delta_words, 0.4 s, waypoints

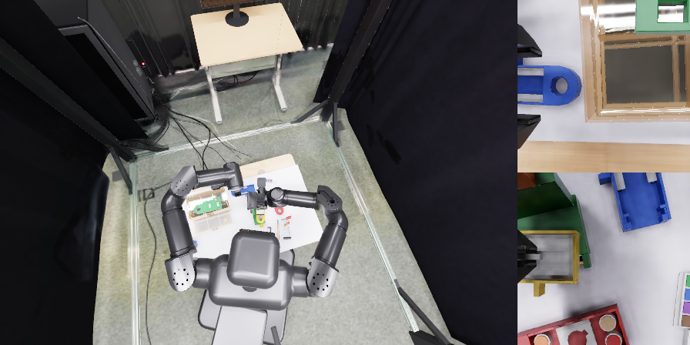R 33 1225 287, 0 100 1, 100 0 1, 5. L -112 1207 389, 0 100 0, -23 0 97, 58. Camera 1294, 2 92 38, 100 -2 0

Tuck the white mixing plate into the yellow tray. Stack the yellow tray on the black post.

R left 1 down 2 away 4 tipnear 2 close 5 L left 47 up 75 near 46 tipaway 2 tipright 8 close 1
